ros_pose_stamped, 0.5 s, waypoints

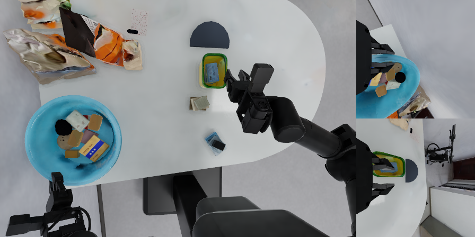R 427 -69 166, 71 0 -71, 0 -100 0, 40. L 58 552 113, 56 45 -70, 82 -44 37, 24. Camera 290 216 837, -3 -13 -99, 1 -99 13
right_pose: {position: {x: 0.4266, y: -0.0692, z: 0.1664}, orientation: {x: -0.924, y: 0.002, z: -0.383, w: 0.001}}
right_gripper: {position: 0.0404}
left_pose: {position: {x: 0.0585, y: 0.5519, z: 0.1130}, orientation: {x: -0.754, y: -0.529, z: -0.388, w: 0.024}}
left_gripper: {position: 0.0241}

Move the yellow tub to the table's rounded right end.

right_pose: {position: {x: 0.4445, y: -0.0640, z: 0.1294}, orientation: {x: -0.924, y: -0.004, z: -0.383, w: -0.002}}
right_gripper: {position: 0.0396}
left_pose: {position: {x: 0.0591, y: 0.5523, z: 0.1128}, orientation: {x: -0.755, y: -0.529, z: -0.387, w: 0.024}}
left_gripper: {position: 0.0505}
